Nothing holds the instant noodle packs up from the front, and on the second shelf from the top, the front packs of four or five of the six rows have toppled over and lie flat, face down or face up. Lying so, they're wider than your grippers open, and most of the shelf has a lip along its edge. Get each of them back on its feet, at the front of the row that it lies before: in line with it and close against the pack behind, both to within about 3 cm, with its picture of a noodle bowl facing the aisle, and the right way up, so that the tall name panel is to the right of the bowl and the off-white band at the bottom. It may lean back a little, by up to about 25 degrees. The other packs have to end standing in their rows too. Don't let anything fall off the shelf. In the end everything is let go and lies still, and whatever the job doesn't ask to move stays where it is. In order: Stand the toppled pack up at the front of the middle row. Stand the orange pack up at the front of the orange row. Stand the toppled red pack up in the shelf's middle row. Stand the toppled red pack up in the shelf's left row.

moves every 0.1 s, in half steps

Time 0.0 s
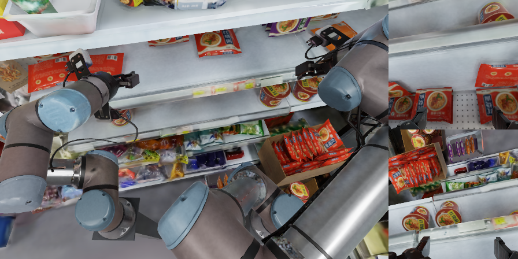C561 R588629371501588548400499503088 L437625373503555584400501502087

R501504522502488492494
R502510544505476484494
R498522588510452468483
R492534624512434457483
R470546653517418445475
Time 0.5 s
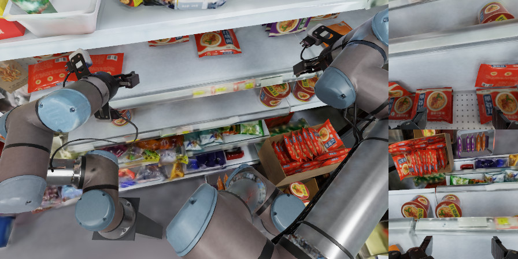C561 R588631380502586551401510487077 L437625373503555584400501502087

R451554672521408439476
R423560676523406435474
R401562673525404433475
R378564662527406433475
R358564649529410435477
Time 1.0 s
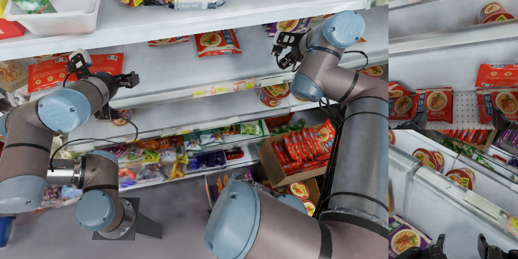C561 R577639406502579562427544447047 L437625373503555584400501502087

R341564632531412437476
R328564616533416440478
R315564595533420442477
R306562579535422442478
R305560556535428446479
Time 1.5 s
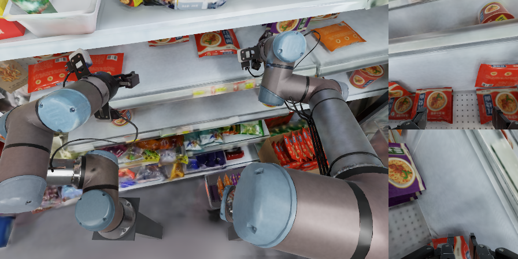C561 R552648423495567574473570434020 L437625373503555584400501502087

R308556541535432450480
R335548524530444457485
R361538511526454465487
R406526503517470477495
R442516501511482487500
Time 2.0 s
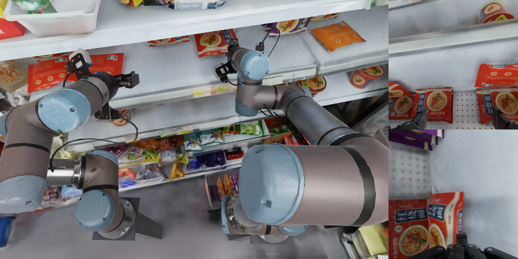C561 R529655427487558581506582443001 L437625373503555584400501502087

R468510500506490492500
R484506499504496496500
R494504500
hold
hold
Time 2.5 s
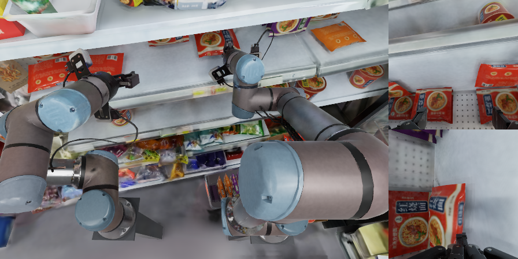C561 R526656427486556582510583445000 L437625373503555584400501502087

hold
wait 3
R500506502498500500500
R500514506496500500500
R500522508494498500500
R499526512494498500500
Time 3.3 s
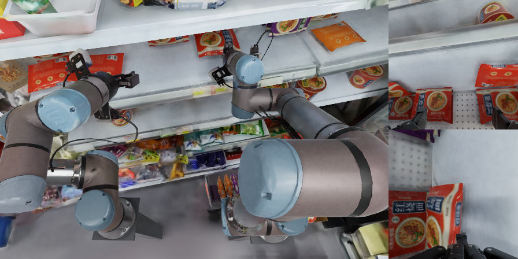C561 R526657427486557581510582444000 L437625373503555584400501502087

R499526512494498500500
R499526514494498500500
R499528514494500500500
R499528514494500500500
R499526516494500500500
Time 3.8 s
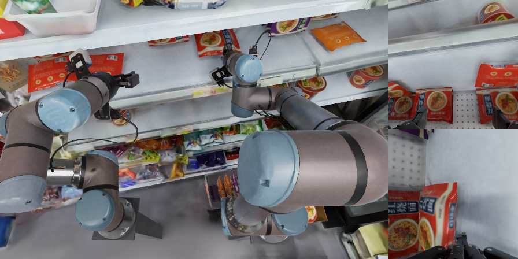C561 R526662429485560579511580441000 L437625373503555584400501502087

R499524518
R497520522496498500500
R497516526
R495510528
R495506528
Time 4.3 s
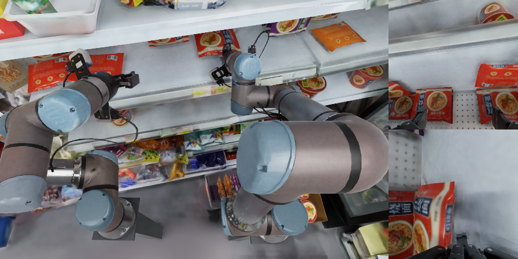C561 R526665432485561578511579440000 L437625373503555584400501502087

R495504528
R495502528
R495502528
R495500528
R497500526
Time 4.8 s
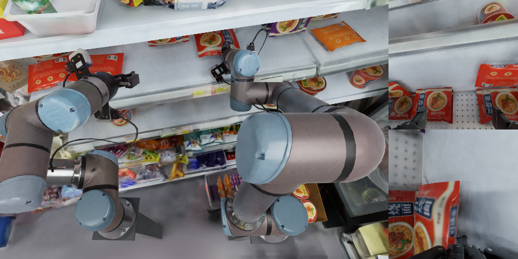C561 R525666436485561577511579440000 L437625373503555584400501502087

R497500522
R499498520
R499498516
R499498514
R499498514
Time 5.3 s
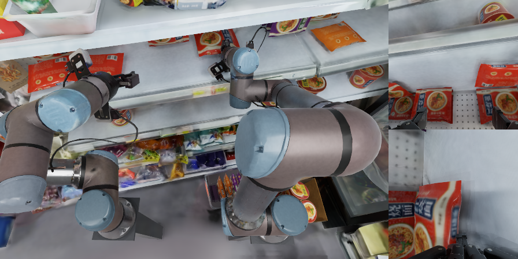C561 R525666439485561577511579440000 L437625373503555584400501502087

R499498514
R499498514
R499498514
R499498512500498500500
R499498512
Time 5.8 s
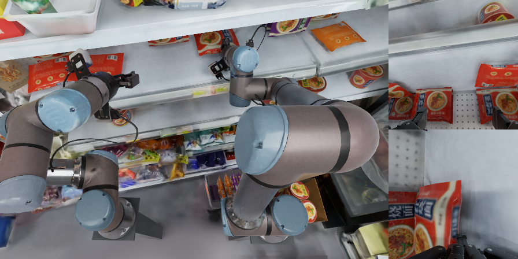C561 R525666441485561577511579440000 L437625373503555584400501502087

R500500500500500500500
R500500500
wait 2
R500488500512500503500
R500476502524498503500
R498466504536498506500
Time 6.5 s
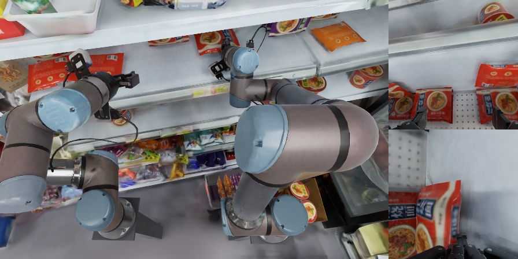C561 R525665441485559580511581443000 L437625373503555584400501502087

R498458506544498508500
R496456504546498508500
R498456504546500510500
R498462502538500508514
R498466502532500508505
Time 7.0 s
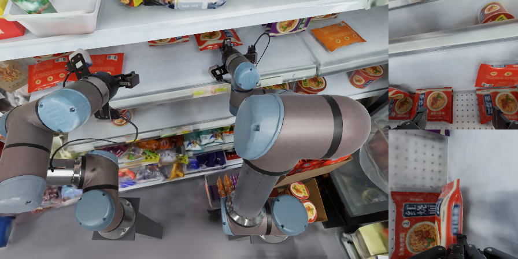C561 R525660442482541590508591460000 L437625373503555584400501502087

R498474502522500505515
R498478502514500503515
R498482504506500500515
R498486504500500500520
R498486506504498500525
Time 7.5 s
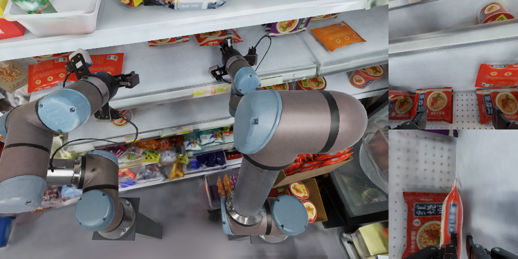C561 R525657442482533593506595468020 L437625373503555584400501502087

R498482508508498500523
R497478514518498503523
R495476520526500505521
R495472524532500508518
R495468528538500508516
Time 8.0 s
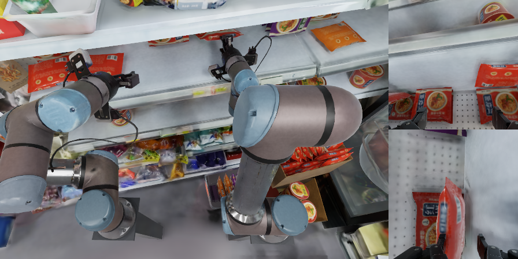C561 R524653444481523595505597477047 L437625373503555584400501502087

R492452532524500505524
R490438536510500502522
R488448547486500497517
R487462559468500494516
R487480557458500492500
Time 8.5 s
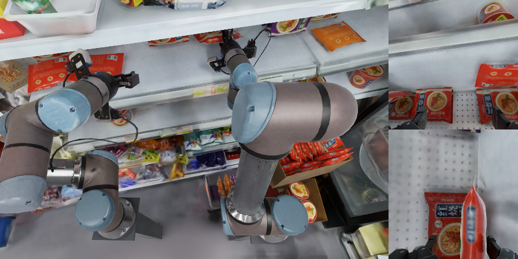C561 R523647450481522596504598478071 L437625373503555584400501502087

R489502554450500490500
R490512540452500490500
R493518530456500492500
R495518512468500492480
R498518498478500495480
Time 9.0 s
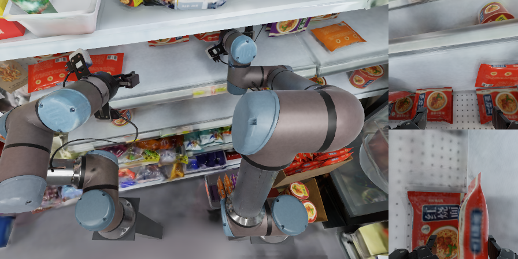C561 R522650456483544588508590456071 L437625373503555584400501502087

R501516488488498497460
R503516482492498498460
R503510484496500500460
R503508488498500500460
R502504492498500500460
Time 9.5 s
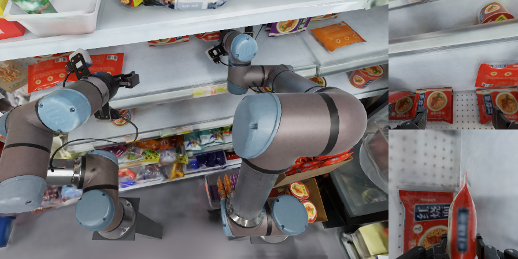C561 R522652455483548586510588453040 L437625373503555584400501502087

R500502496500500500460
R500502498500500500461
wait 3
R502496490502500500490
R503490482504500502490
R508486462508500502490
R511480446510500502490
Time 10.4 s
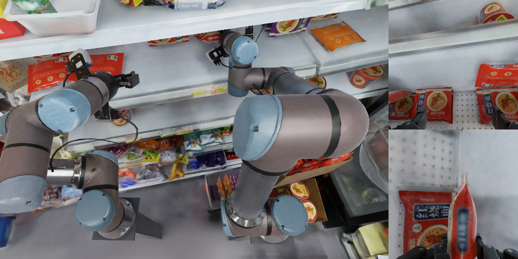C561 R523652452483547586509588454039 L437625373503555584400501502087

R514476429512500503490
R514476415512500503490
R517480401510500502490
R517484391506500500490
R520488381
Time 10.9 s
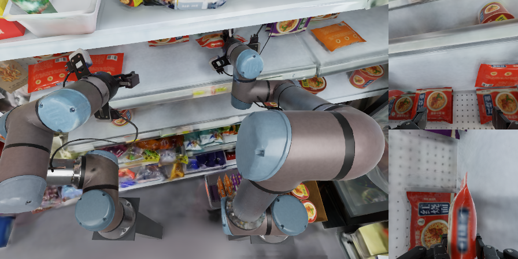C561 R525649439483543589508590458039 L437625373503555584400501502087

R520490373
R520492371
R520494371
R520498381
R517502391498500500490
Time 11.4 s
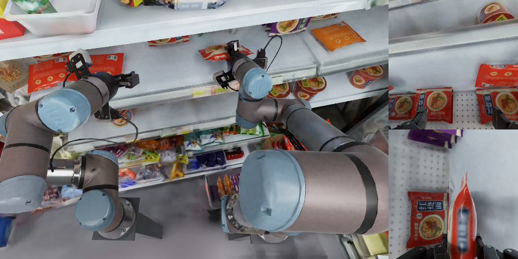C561 R528649420483543589508590458039 L437625373503555584400501502087

R517506407494500500490
R514510419490500500490
R509512438490500498490
R506514454488500497490
R503510472492500498490
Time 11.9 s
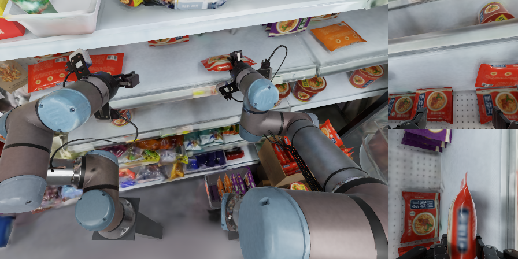C561 R530650409483546587509589454039 L437625373503555584400501502087

R503506484
R502502492
R502498496
hold
hold
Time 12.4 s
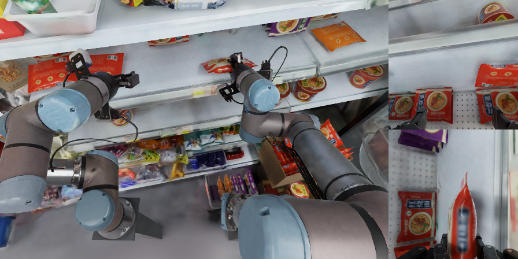C561 R530651407483549586509587452039 L437625373503555584400501502087

hold
R500494506504500502514
R498492510508500502512
R495474524516500503532
R492460536522498505532
